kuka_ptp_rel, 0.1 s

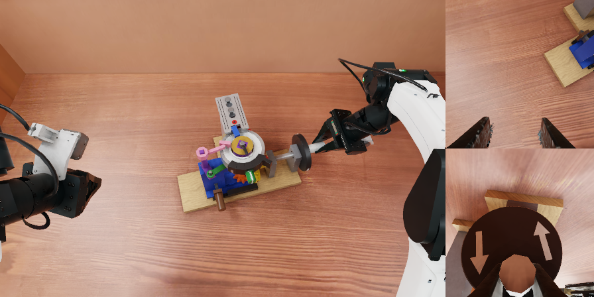R joints -1 127 106 -71 -36 68, 423 -165 116, -1 58 -81, -95 -27 -18, 21. L joints 22 64 70 -67 19 31, 256 296 270, 55 -13 -82, -23 -97 0, 36. Camera 54 8 754, 49 8 -87, 5 -100 -6

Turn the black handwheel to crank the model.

R: PTP_REL {A1 -0.10, A2 -0.48, A3 -1.71, A4 1.00, A5 0.34, A6 0.16}
R: GRIP(0.0)
L: GRIP(37.0)
